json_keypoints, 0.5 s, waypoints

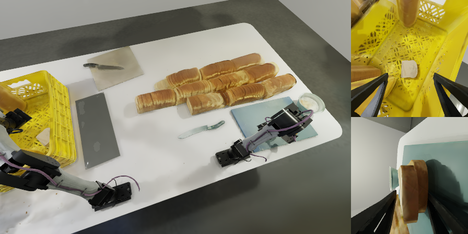R 49 -735 58, -5 -91 -41, -15 41 -90, 56. L 424 671 237, 48 36 -80, 60 -80 1, 89. Camera -59 27 872, 42 -14 -90, -30 -95 1
{"right": {"points": [54.5, -625.7, 106.8, 54.4, -750.6, 91.7, 43.1, -719.4, 23.6]}, "left": {"points": [365.4, 628.3, 333.1, 456.3, 627.3, 237.6, 390.8, 714.7, 236.8]}}

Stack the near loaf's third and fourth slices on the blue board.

{"right": {"points": [40.2, -596.7, 132.7, 40.4, -718.8, 102.4, 23.5, -679.6, 39.5]}, "left": {"points": [365.3, 628.3, 333.0, 456.3, 627.1, 237.6, 390.7, 714.9, 236.9]}}
